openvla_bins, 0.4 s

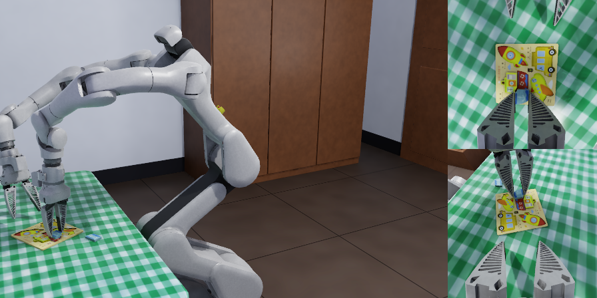R -732 233 1901, 29 96 -1, -71 21 -68, 88. L -585 282 1781, -4 97 26, 56 -19 81, 36. Base. Camera 839, 0 -95 -30

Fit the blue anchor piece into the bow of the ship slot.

128 128 128 128 128 128 190 126 133 129 128 128 129 68 128 128 128
